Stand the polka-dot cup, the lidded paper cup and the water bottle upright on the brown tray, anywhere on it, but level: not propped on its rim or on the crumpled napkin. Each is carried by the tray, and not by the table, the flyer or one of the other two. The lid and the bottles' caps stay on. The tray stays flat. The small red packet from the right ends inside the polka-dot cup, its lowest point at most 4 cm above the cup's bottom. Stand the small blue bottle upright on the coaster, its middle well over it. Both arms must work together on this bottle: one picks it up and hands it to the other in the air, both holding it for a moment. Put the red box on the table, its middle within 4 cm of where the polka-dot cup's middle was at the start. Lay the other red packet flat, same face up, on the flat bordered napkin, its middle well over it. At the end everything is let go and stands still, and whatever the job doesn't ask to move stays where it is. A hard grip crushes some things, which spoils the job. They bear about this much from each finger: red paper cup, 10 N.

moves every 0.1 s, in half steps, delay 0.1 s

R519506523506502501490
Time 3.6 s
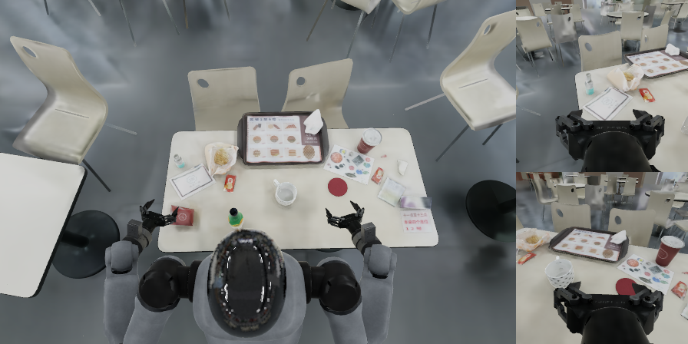C569 R578799335476558578596501528102e574760189 L409801336522559578596502471102e406751188

R539512544511502502490
R532510536508502502492e532510521
R532510536508502502500e536506522
R539516544508502502500
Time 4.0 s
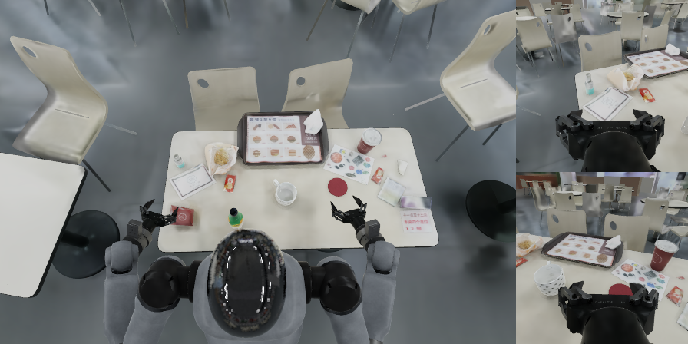C569 R583800341477553582596500527093e577764193 L409801336522559578596502471102e406751188

R550520553510504503500
R551516556512504503500
R551516556511504502500
R549516555510504503500e533522546
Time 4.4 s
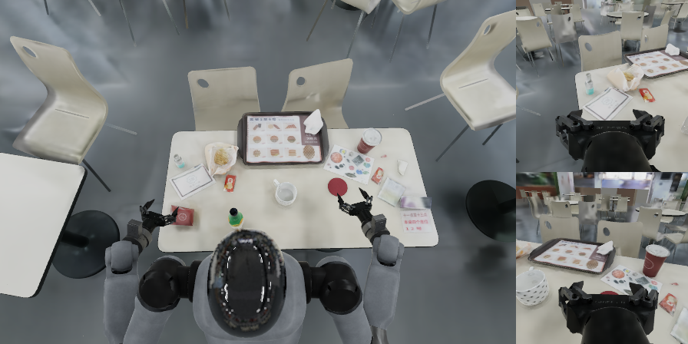C569 R592803351478546586597500525092e582769201 L409801336522559578596502471102e406751188

R549514555510502503500e533520546
R550520553508502502500
R549518555508504502500
R549516555508504502500
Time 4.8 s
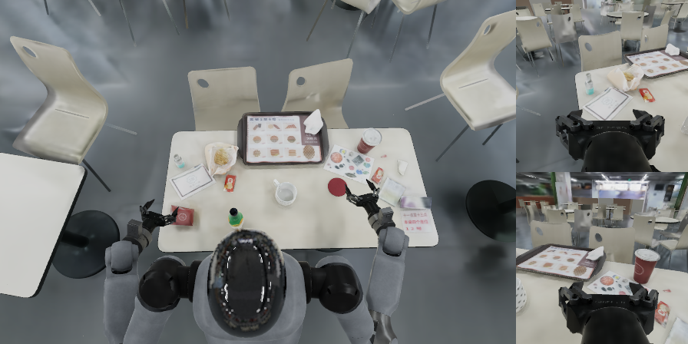C569 R602806362479540589597500523092e588774210 L409801336522559578596502471102e406751188

R551516556508504502500
R551516556506504501500
R549516555506504501500
R548514557506502501500
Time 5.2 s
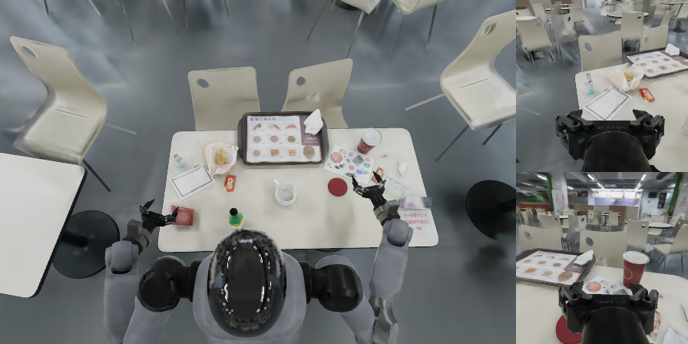C569 R612809373481535592598500521092e592778221 L409801336522559578596502471102e406751188

R549518555504502500500
R551516556504504500500
R548516552
R542514546502502501500
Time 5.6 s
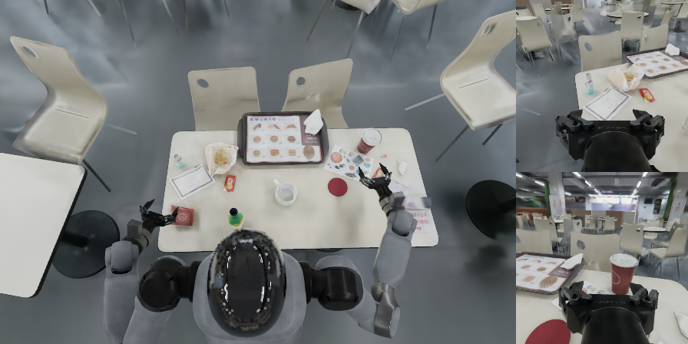C569 R621812384482532593598500519092e596781232 L409801336522559578596502471102e406751188

R533510534
R526510527502502501500
R522508525
R520506521
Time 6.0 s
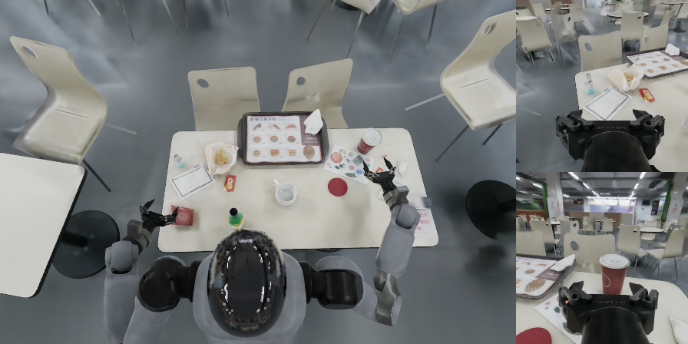C569 R627814390483530594598500518092e598781240 L409801336522559578596502471102e406751188

R516504516
R512504514
R509504512501502498500
R510502511
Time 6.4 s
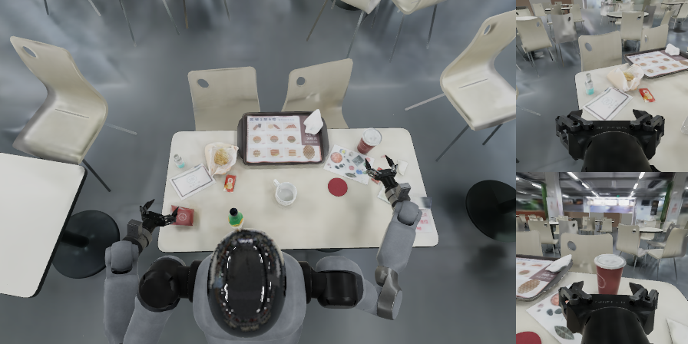C569 R630814394483530594598500517092e600781244 L409801336522559578596502471102e406751188

R508502510
R508504510
R507502509
R504500505
